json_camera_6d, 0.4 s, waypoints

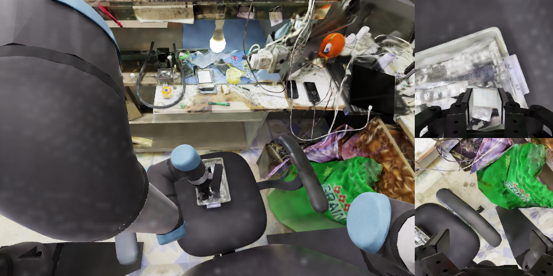R 489 -121 378, -3 54 84, 80 52 -31, 85. L 9 213 723, 26 56 79, -19 83 -53, 27. Camera 561, 3 -51 -86
{"right": {"position": [0.489, -0.121, 0.378], "rotation": [0.605, -0.662, 0.443, 0.796, 0.521, -0.309], "gripper": 0.085}, "left": {"position": [0.009, 0.213, 0.723], "rotation": [0.948, 0.012, -0.319, -0.188, 0.830, -0.525], "gripper": 0.027}}

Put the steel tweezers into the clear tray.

{"right": {"position": [0.489, -0.121, 0.378], "rotation": [0.605, -0.662, 0.443, 0.796, 0.521, -0.309], "gripper": 0.085}, "left": {"position": [0.059, 0.141, 0.735], "rotation": [0.957, -0.273, -0.101, 0.205, 0.880, -0.428], "gripper": 0.027}}
